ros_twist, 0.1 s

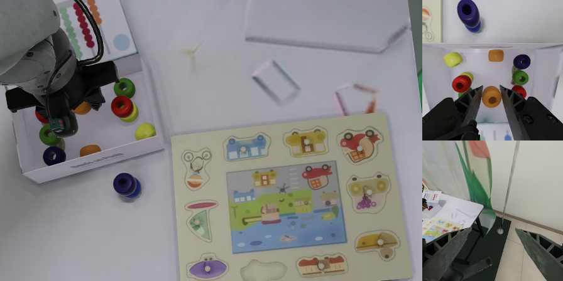R 354 -396 328, 75 31 -58, 38 -92 0, 78. L 436 297 42, 0 0 -100, -29 96 0, 31. Camera 154 6 858, 27 13 -95, 4 -99 -12

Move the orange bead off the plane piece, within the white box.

right_twist: {linear: {x: 0.000, y: 0.000, z: 0.000}, angular: {x: 0.00, y: 0.00, z: 0.00}}
right_gripper: {position: 0.078}
left_twist: {linear: {x: -0.004, y: -0.001, z: -0.045}, angular: {x: 0.00, y: 0.00, z: 0.00}}
left_gripper: {position: 0.020}
